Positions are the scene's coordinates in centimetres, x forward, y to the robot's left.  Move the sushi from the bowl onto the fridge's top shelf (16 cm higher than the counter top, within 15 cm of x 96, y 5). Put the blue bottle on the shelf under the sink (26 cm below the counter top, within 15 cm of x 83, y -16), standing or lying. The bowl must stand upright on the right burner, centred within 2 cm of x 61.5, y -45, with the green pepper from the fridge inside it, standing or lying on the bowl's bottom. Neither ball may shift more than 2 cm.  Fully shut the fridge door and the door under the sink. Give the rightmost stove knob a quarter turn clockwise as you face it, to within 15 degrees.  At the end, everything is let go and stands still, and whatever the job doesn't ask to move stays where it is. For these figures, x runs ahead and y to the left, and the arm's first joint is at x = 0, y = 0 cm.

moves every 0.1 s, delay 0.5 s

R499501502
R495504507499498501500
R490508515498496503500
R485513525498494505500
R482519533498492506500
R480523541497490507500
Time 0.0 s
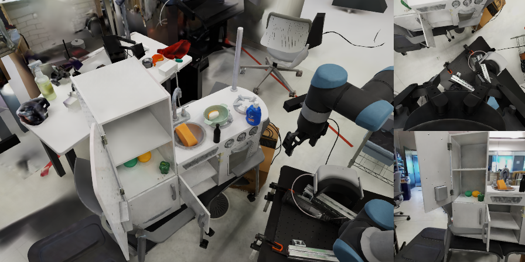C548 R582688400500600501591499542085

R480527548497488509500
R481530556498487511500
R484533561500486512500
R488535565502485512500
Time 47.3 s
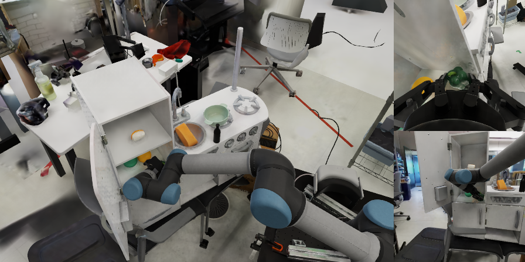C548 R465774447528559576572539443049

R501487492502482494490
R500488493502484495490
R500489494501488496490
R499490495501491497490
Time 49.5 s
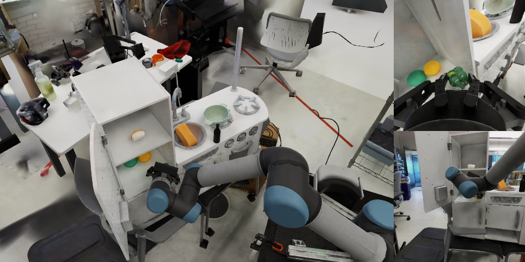C548 R466768440498553585596526486049

R528461485496487497490
R537458493495491497490
R539458496494492498490
R540458498494493498490
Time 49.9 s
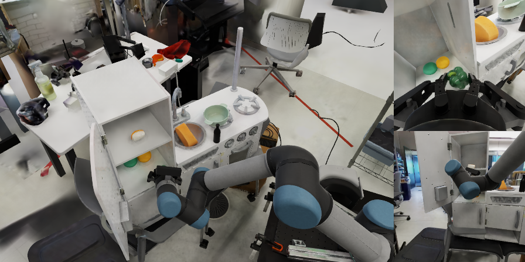C548 R465760431481553583597525507049

R540459498494493497490
R537462498495494497490
R535465498495494498490
R527474498496495498490
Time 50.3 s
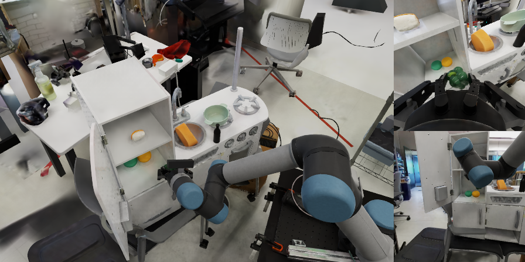C548 R473747426470557577595523520049

R521481499497496498490
R510492500
R505498500
R500502500
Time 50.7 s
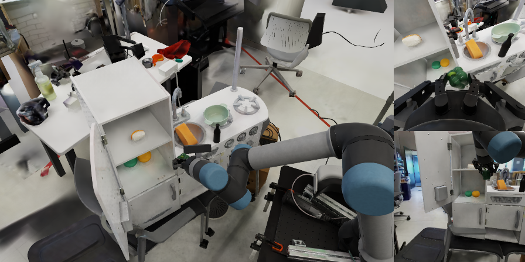C548 R489730425465564569594522527049

R500503500
R500503500
R500503500
R500502500
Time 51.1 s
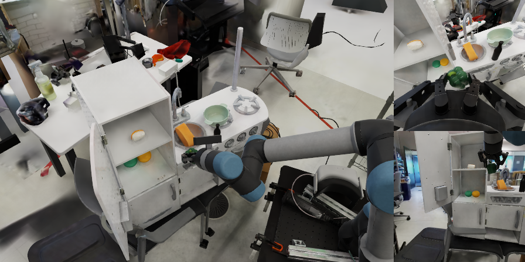C548 R496723424463566565593521531049

R500502500
R500502500
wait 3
R500502509
R501505533498498498490
R505509567496496496490
R512510598494494495490
R523510617494492496490
R534507626496491497490
R544504624498490499490
R548499612500491500490
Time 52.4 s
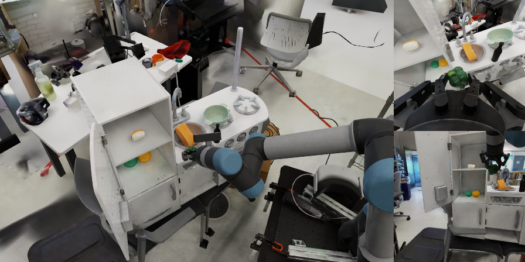C548 R496725431464568564593520531049

R545497589500493501490
R531496557501496501490
R515498526
R503498507
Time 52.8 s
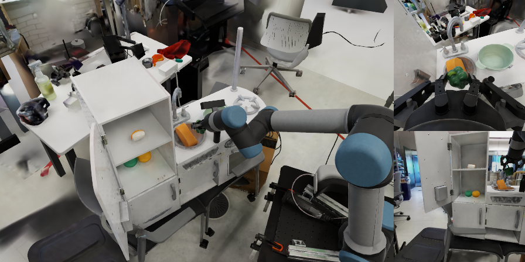C548 R506729472461574555590518539049

hold
hold
hold
hold
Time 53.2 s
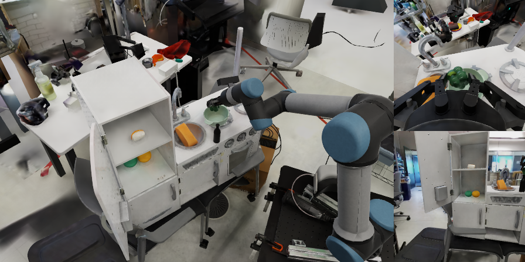C548 R520728501456574552587519546049

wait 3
R500506500
R500512500
R500517500
R500517500500499500490
R500518500
R501518500
R501518499
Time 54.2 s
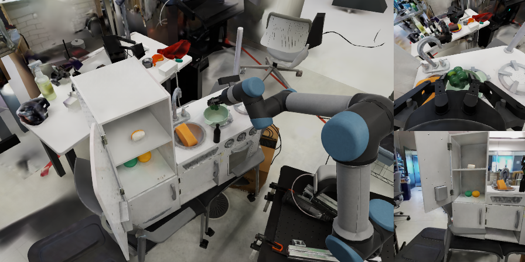C548 R520728502456573552587519546049

R501518499
R501514499
R501513499
R501512499
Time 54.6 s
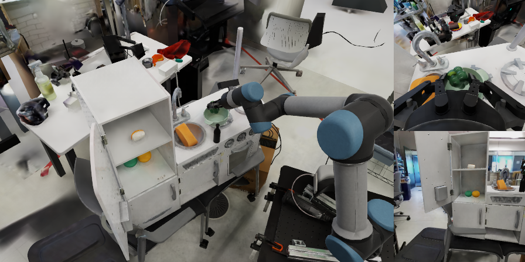C548 R520734503456573552586519547049

R501513499
R501512499
R501508499500500500514
R501505499500500500509
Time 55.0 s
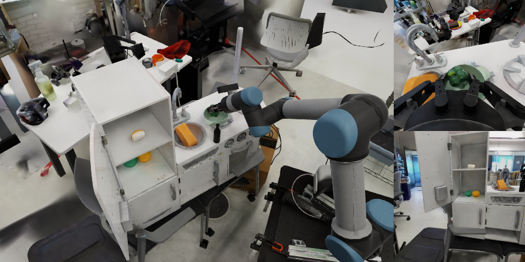C548 R520740503456573552586519547049

R501502499500500500509
R501502499500500500505
R501502499
hold
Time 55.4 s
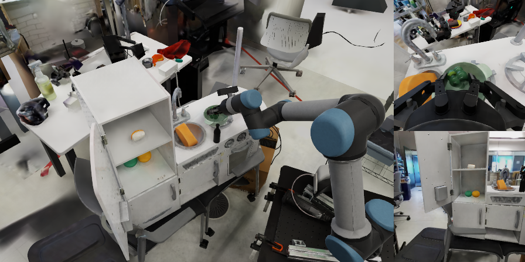C548 R520743503456573552586519547049

hold
hold
hold
hold
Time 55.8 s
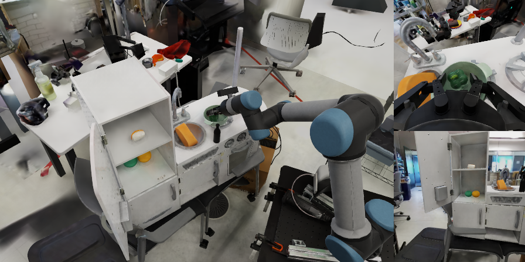C548 R520744503455573552586519547058

hold
R503491498
R505482495
R508471491498502499500
R509466489496503499500
R517464491491506497491
R523465494488509495491
R530467497485511494481
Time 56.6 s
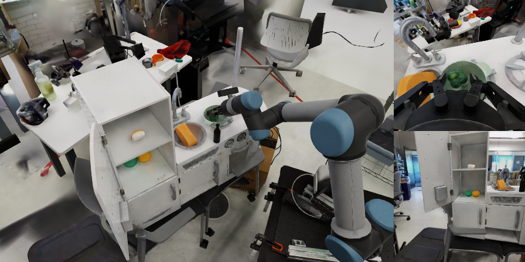C548 R521743502456573552586519547058

R531469499485511494489
R530472500486510495477
R526473500488510496487
R520478500491508497488
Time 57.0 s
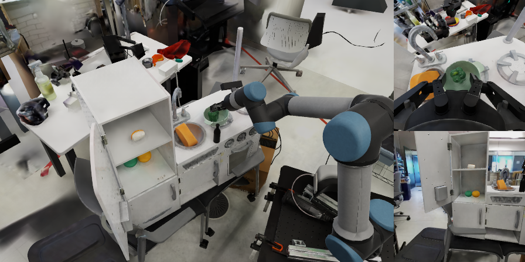C548 R525733499460578548589519541053

R515481500494506498500
R508487501497503499500
R504490500
R501493500
